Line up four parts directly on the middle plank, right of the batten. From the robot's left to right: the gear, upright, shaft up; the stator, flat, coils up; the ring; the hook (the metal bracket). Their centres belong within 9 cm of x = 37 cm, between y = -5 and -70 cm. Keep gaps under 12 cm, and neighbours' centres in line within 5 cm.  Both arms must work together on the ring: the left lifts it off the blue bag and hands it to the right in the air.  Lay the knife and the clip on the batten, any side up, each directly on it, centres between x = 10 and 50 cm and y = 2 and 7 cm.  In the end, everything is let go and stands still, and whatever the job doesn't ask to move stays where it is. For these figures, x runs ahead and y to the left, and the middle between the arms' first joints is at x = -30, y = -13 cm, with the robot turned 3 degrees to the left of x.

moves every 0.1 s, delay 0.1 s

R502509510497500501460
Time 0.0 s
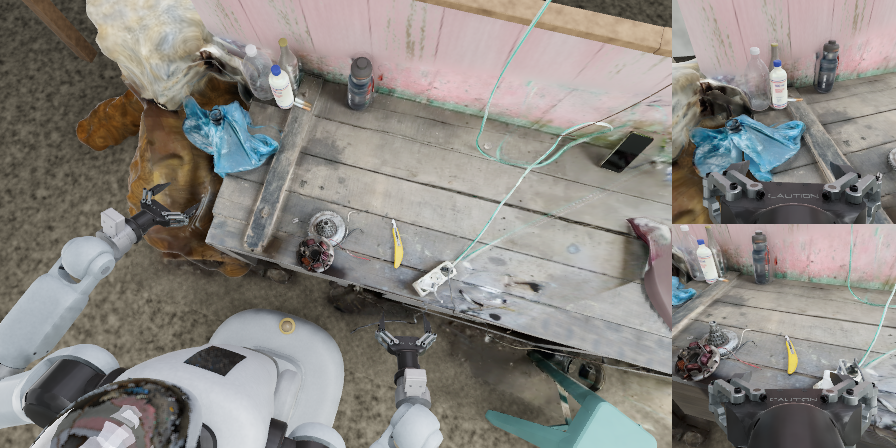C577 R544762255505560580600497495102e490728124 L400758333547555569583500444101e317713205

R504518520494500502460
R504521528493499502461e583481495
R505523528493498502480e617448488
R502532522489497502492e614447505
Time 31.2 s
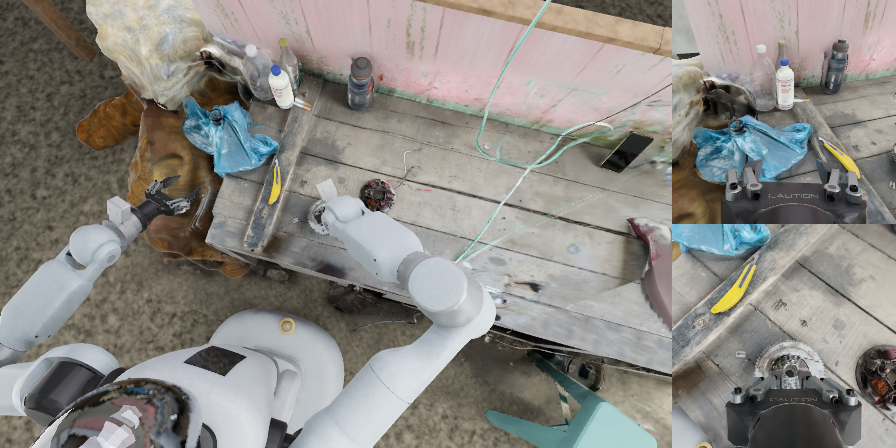C577 R494788329485594530591501542021e547656256 L400761343545556570584500446069e315712216

R507501536 L497517530498497501500
R507501537 L496517531498496501500e501497535
R507501538e480506515 L496516531498496501500e501496534
R508501537e479508515 L496517530498497502500
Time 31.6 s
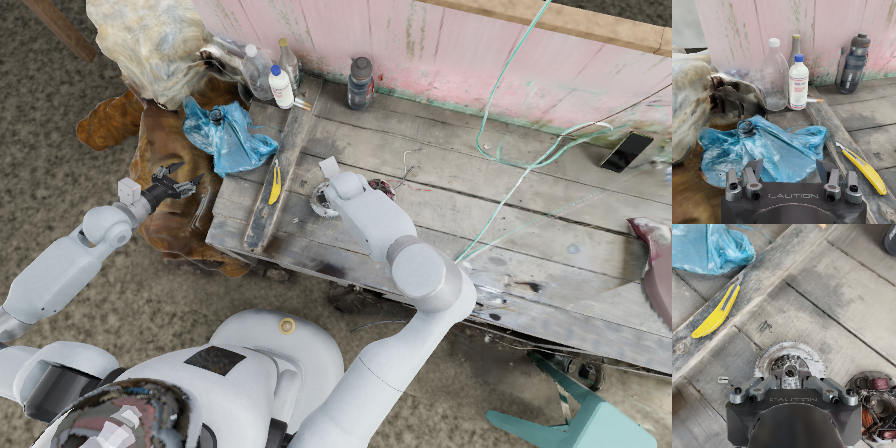C577 R495788344485594530591501542021e541659261 L400766355541558571587499450069e315712231

R510501536 L496517530499497501500
R511508529 L496517530499497501500e511510525
R510513523 L497517530498497501500e511507527
R507518510 L495516531498496501500
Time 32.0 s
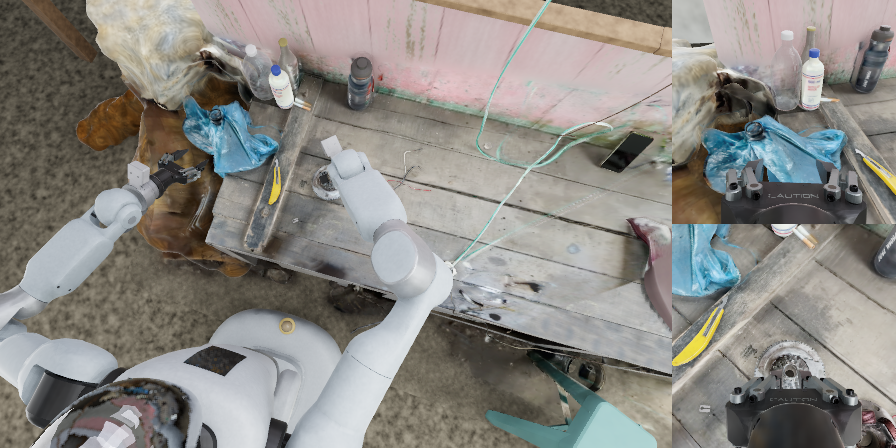C577 R496790358485594531591501542021e533664267 L400773370537559571589500454069e321717242

R506520502 L496517531498496501500
R505513499 L497517530498496501500
R504506499 L497516530498496500500e514504526
R503504499 L497517530498497500500e513500527
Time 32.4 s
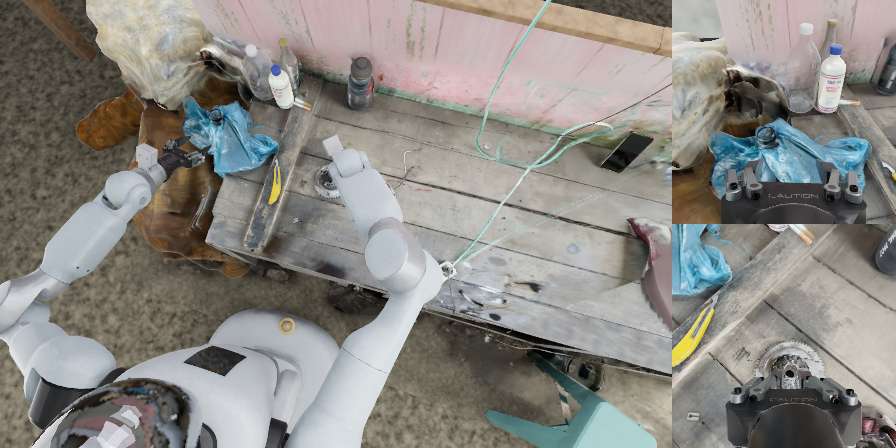C577 R497794359485594531591501542021e531668268 L400778381534561572591500458069e327722250

R503504498 L494517531498497502500
R503503498 L497511518
R503503498 L498510514499498500500
R502503498 L498510517499498501500e507497516
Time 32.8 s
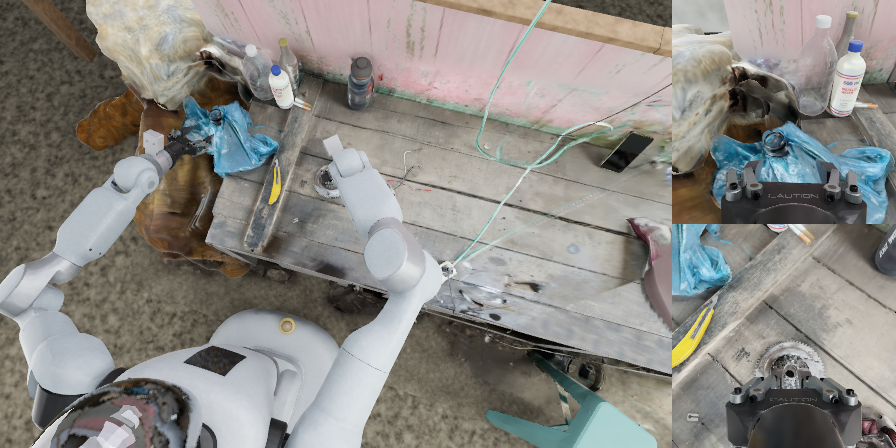C577 R497794359485594531591501542021e531668268 L399782391530563572592500461069e332723259

R502503498 L499510517e507494518
R502503498 L495507512500498501500
R502502498e496496502 L496507509
R502502498e496496502 L500506509499499500500
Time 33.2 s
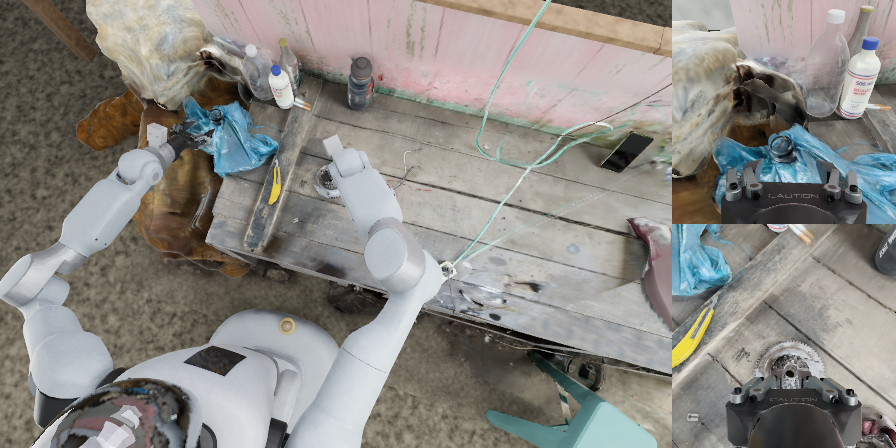C577 R497794359485594531591501542021e531668268 L399786397528564572593500463069e335722265

R502503498 L499503509e503494511
R502503498 L499504507e500492510
R501502498 L496504506
R501502498 L497504505499498501500
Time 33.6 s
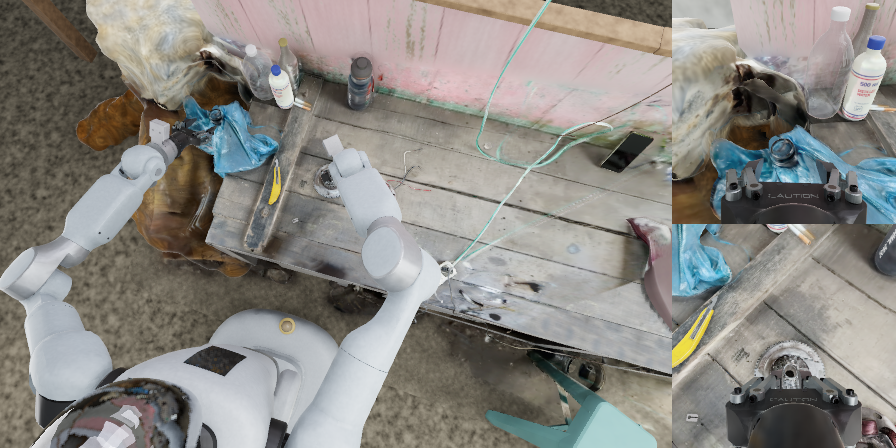C577 R497794360485594531591501542021e530667269 L399787400528564572593500464069e336722267

R501502498 L500503505
R501502498 L501503505
R501502498 L498503504e499492506
R501502498500500500536 L499502502e497492505
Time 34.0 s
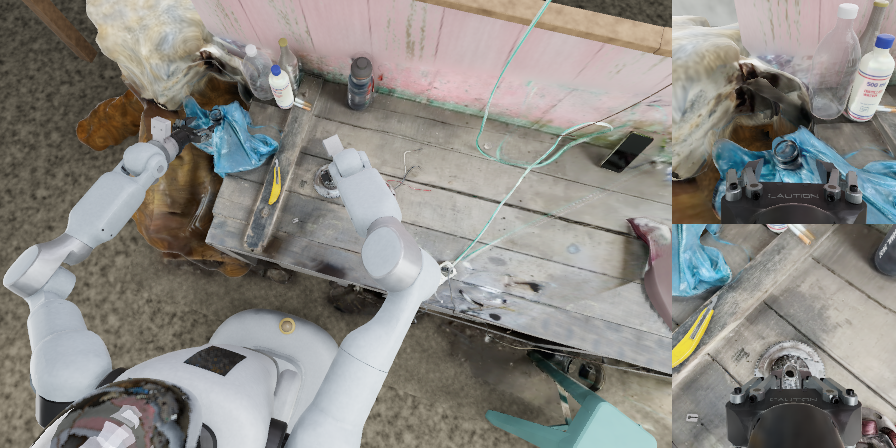C577 R497794360485594531591501542021e530667269 L399788402527564572594500465069e338722269

R501502498500500500536 L497501501
R500501498500500500531 L498501500
R496499499500500501512
R497499500
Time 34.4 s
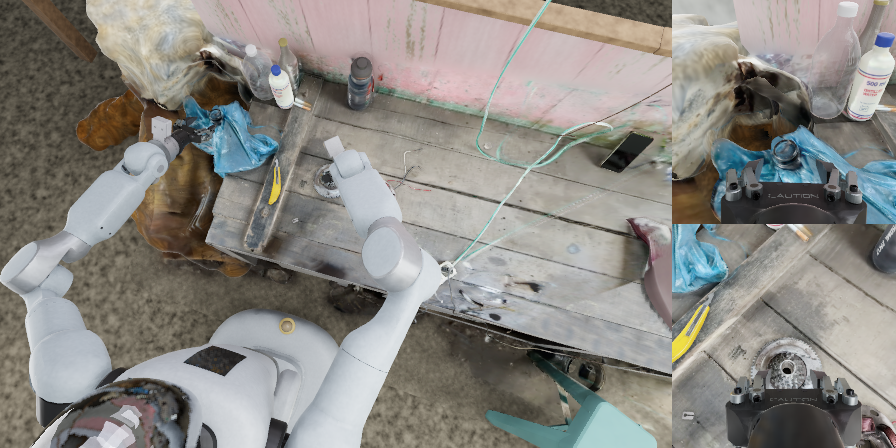C577 R498795359486594531591500542054e530667269 L399788402527565571594500465069e337720270

R498499501
R499499501
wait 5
L502508510
L505517520
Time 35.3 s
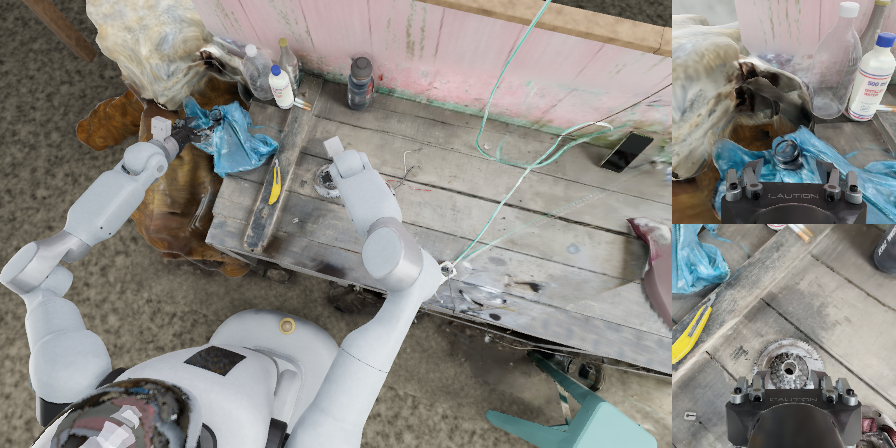C577 R498795359485594531591500542055e530667269 L398788403527564572594500465069e338720271

L507522522
L504522521
L503518517
L503515513
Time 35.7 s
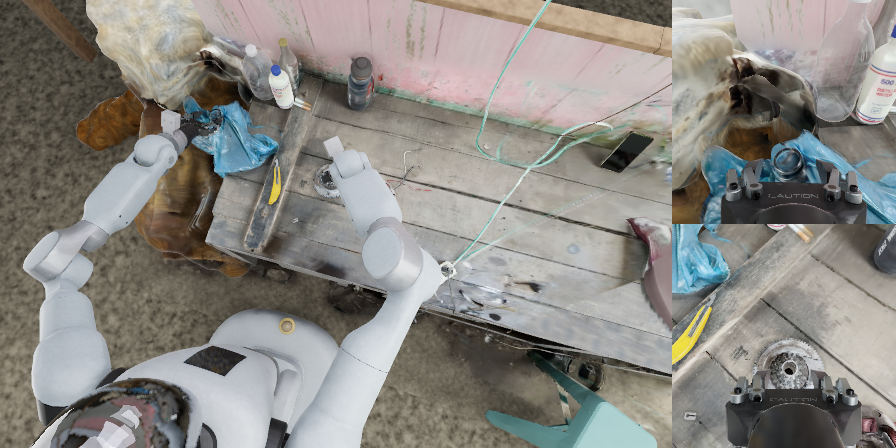C577 R498795359485594531591500542055e530667269 L401796411527564572594500465069e347723277

L501509507500500500460
L500503502500500500460
L500501500500500500460
L501500500500500500460
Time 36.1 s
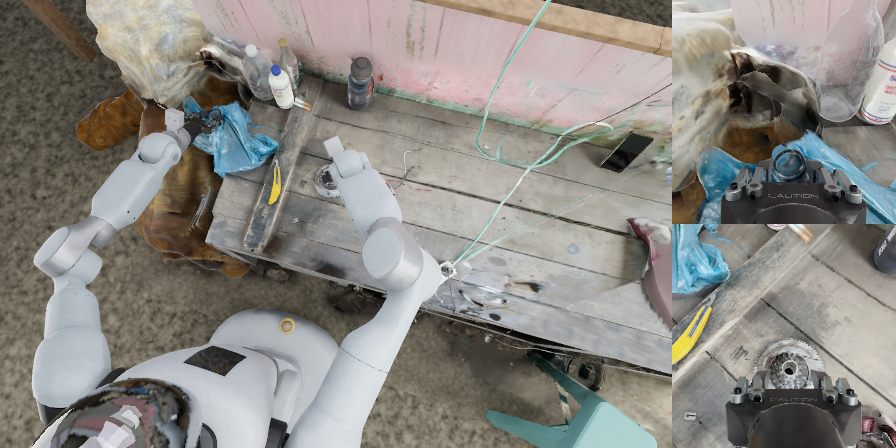C577 R498795359485594531591500542055e530667269 L402799414527564572594500465044e351724279

L501500500500500500460
L501500500500500500460
L499489496
L498477493
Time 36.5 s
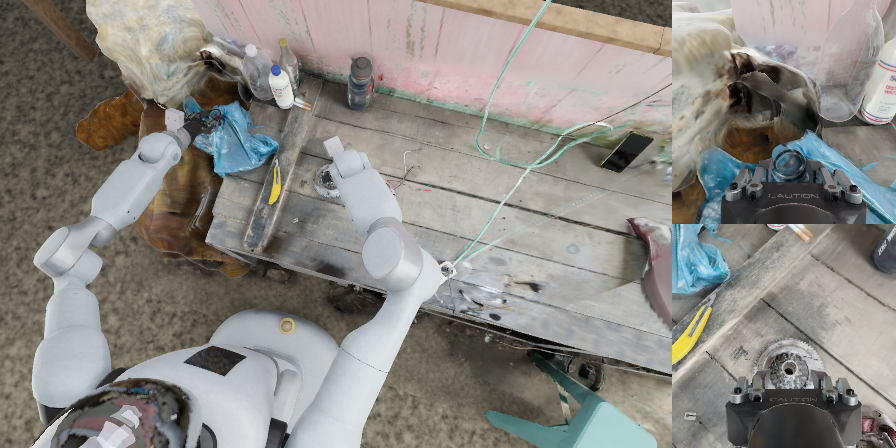C577 R498795359485594531591500542055e530667269 L402798413526565572594500465044e350723279

L499469493
L501468492
L502482494e488489498
L503493499e495493501
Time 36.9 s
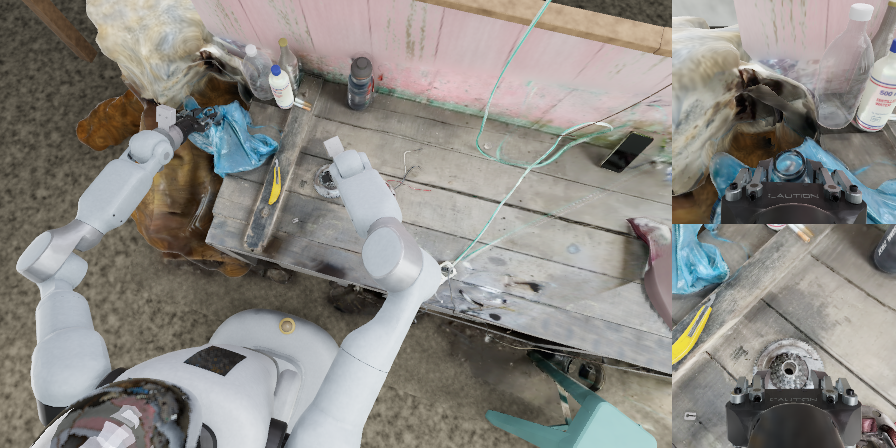C577 R498795359485594531591500542055e530667269 L400788410526564572594500466044e344720276

L503499500
L502499500
hold
L502499500
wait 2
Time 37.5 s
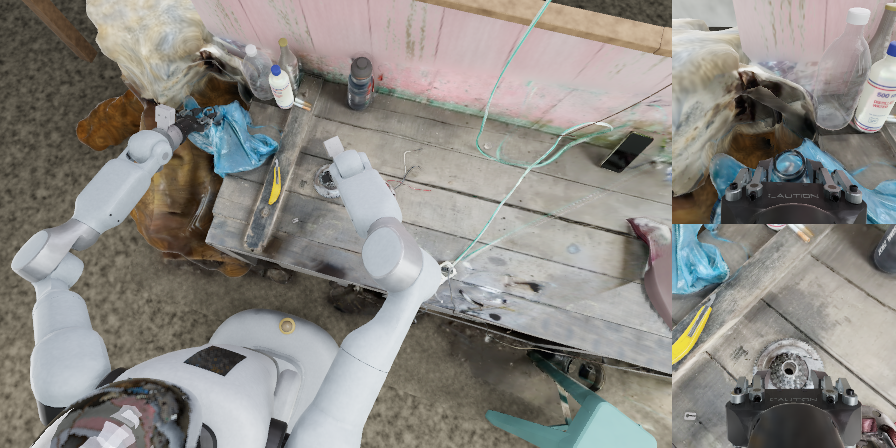C577 R498795359485594531591500542055e531666269 L400788410526564572594500465044e342719276

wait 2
R502485495 L506492491501503499490
R504471490 L513484482501505498490
R502464486500500500472 L516480478501506498490
R498468480500501500472 L517480478502506498490
